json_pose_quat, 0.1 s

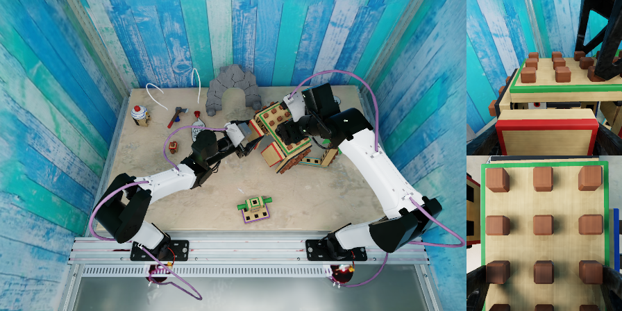R 324 -129 285, 53 36 -77, 55 -83 -1, 77. L 329 -27 262, 55 -84 2, -82 -54 -22, 63. Camera -152 25 943, 49 2 -87, 0 -100 -2
{"right": {"position": [0.324, -0.129, 0.285], "rotation": [0.103, -0.900, -0.271, -0.326], "gripper": 0.077}, "left": {"position": [0.329, -0.027, 0.262], "rotation": [0.270, 0.577, -0.399, 0.659], "gripper": 0.063}}

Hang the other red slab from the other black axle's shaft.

{"right": {"rotation": [0.102, -0.900, -0.270, -0.326], "gripper": 0.036}, "left": {"position": [0.332, -0.029, 0.251], "rotation": [0.268, 0.593, -0.398, 0.647], "gripper": 0.022}}
